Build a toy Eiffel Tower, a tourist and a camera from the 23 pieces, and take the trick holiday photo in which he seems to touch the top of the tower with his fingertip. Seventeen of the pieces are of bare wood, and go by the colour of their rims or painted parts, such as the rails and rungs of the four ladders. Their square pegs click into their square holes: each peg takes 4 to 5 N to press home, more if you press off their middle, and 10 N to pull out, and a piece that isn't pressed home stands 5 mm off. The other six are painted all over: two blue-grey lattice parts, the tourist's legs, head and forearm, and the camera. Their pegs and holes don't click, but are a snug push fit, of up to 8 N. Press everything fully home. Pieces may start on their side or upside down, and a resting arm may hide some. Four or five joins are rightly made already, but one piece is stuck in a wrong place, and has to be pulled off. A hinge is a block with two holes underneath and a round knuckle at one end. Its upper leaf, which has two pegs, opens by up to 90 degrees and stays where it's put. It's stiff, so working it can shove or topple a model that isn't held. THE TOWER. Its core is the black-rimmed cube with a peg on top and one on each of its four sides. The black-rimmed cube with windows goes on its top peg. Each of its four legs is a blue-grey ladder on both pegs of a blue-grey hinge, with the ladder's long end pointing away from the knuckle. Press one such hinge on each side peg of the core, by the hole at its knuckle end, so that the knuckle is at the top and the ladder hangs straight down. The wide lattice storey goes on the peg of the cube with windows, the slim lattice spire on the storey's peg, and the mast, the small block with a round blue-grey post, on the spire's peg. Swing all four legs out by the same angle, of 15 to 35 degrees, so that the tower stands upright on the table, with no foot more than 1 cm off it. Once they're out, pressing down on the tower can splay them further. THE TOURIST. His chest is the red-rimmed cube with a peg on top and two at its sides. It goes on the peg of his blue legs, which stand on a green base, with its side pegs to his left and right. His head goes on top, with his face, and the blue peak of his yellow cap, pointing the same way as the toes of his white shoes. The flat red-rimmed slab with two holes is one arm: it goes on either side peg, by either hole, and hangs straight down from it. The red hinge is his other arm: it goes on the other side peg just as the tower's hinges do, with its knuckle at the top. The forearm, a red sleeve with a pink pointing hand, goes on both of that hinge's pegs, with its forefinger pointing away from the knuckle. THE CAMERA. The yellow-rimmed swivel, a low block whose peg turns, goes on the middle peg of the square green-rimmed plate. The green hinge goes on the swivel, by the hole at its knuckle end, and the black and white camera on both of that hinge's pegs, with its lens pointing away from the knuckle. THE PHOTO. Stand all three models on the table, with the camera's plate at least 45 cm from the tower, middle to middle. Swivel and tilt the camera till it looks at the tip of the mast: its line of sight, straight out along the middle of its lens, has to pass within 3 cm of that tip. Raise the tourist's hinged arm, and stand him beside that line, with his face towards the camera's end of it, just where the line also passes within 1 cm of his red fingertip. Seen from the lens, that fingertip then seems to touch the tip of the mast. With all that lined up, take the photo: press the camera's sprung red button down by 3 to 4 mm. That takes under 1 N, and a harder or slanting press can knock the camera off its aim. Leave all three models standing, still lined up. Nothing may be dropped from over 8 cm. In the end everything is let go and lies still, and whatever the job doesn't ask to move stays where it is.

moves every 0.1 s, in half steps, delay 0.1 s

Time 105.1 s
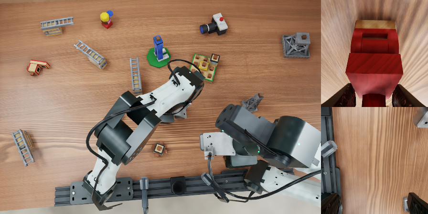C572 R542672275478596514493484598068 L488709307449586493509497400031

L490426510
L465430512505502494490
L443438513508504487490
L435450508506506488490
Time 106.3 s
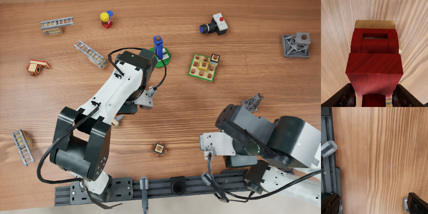C572 R542672275478596514493484598068 L459697311459591492514497401031

L413480502505514504490
L412480500505516507490
L411484501503516508490
L413484497503514508490
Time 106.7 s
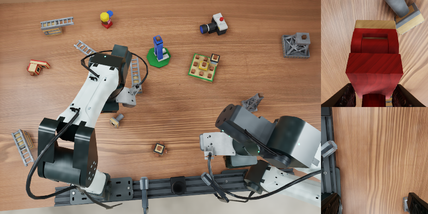C572 R542672275478596514493484598068 L443696312460592494514500401031

L411486498501514509490
L411486498501514509490
L414488496500514510490
L413490494499514513490
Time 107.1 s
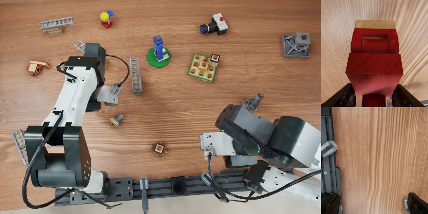C572 R542672275478596514493484598068 L431697314460592495514501401031

L412490495499514513490
L416490495499512513490
L417494492497512514490
L416500490493510515490
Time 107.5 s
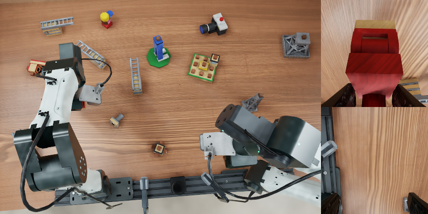C572 R542672275478596514493484598068 L417697315457590498513504401031

L419506488490510514490
L426522488489508512490
L440530491491510511490
L454532486490508510490
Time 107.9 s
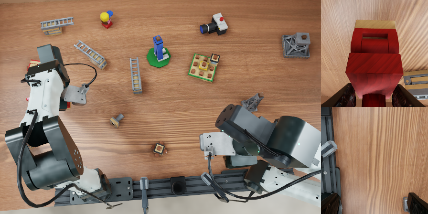C572 R542672275478596514493484598068 L405700316454589498513505401031

L471522483488508508490
L485520486491506508490
L495522489493506507490
L498526487493504507490
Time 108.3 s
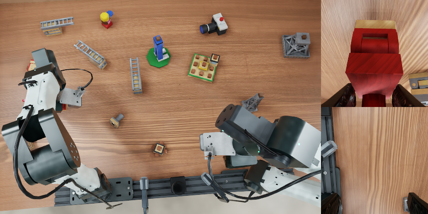C572 R542672275478596514493484598068 L402705316453588497511503401031

L501522487495504506490
L499516488495504506490
L500514490495504506490
L500514490495504506490
